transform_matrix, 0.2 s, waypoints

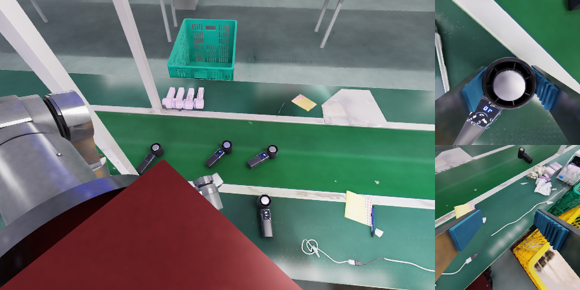R 511 -399 233, 74 -5 -67, -4 -100 3, 74. L 227 329 39, 11 23 -97, 98 -20 6, 54. Base. Head 43 56. Camera 40 55 881, 41 39 -82, 69 -73 -1
right matrix: 0.674 -0.036 0.738 0.511 -0.003 -0.999 -0.046 -0.399 0.739 0.029 -0.673 0.233; gripper: 0.074
left matrix: 0.180 0.978 0.106 0.227 0.952 -0.200 0.230 0.329 0.246 0.059 -0.967 0.039; gripper: 0.054
base: 0.000 0.000 0.000
head: 0.751 0.980

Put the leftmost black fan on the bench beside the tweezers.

right matrix: 0.673 -0.036 0.739 0.511 -0.003 -0.999 -0.046 -0.399 0.740 0.029 -0.672 0.233
left matrix: 0.176 0.979 0.100 0.226 0.952 -0.195 0.235 0.330 0.250 0.053 -0.967 0.037; gripper: 0.074
head: 0.749 0.978
